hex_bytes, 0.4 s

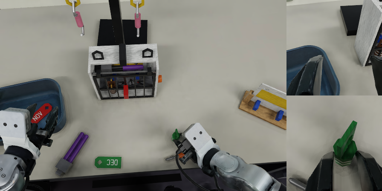R 96 668 176, -53 63 57, 73 1 68, 19. L -215 522 203, 16 35 92, 99 0 -17, 43. Camera 709, 0 91 41, 100 0 0

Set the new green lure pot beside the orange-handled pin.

798805850800800800FFF80080080080080080074B
